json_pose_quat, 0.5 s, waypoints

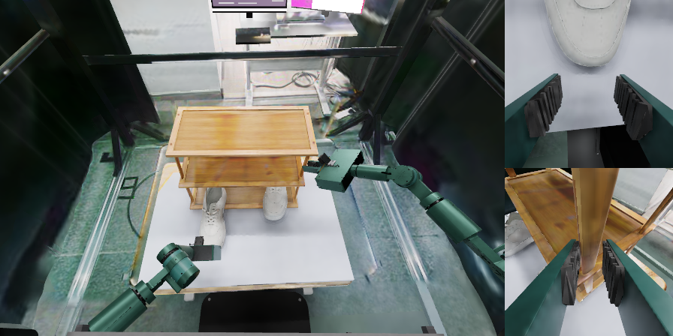R 563 -192 262, 50 66 -56, 80 -60 1, 20. L 307 172 83, 26 -12 -96, 1 -99 13, 49. Base. Camera 61 0 954, 58 1 -81, 0 -100 -1
{"right": {"position": [0.563, -0.192, 0.262], "rotation": [0.205, -0.789, -0.396, -0.423], "gripper": 0.020}, "left": {"position": [0.307, 0.172, 0.083], "rotation": [0.064, 0.989, 0.012, 0.133], "gripper": 0.049}, "base": [0.000, 0.000, 0.000]}

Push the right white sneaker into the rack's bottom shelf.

{"right": {"rotation": [0.207, -0.789, -0.397, -0.420], "gripper": 0.000}, "left": {"position": [0.307, 0.176, 0.027]}, "base": [0.000, 0.000, -0.001]}
